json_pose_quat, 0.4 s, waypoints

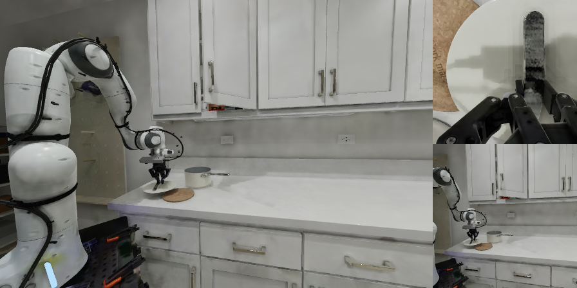R 384 284 73, 3 2 -100, -71 70 -1, 22. Camera 153 -599 350, 61 79 -5, 79 -61 -2
{"arm": {"position": [0.384, 0.284, 0.073], "rotation": [0.021, -0.386, 0.922, 0.004], "gripper": 0.022}}

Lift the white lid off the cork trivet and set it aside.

{"arm": {"position": [0.374, 0.373, 0.072], "rotation": [0.017, -0.403, 0.915, 0.007], "gripper": 0.000}}
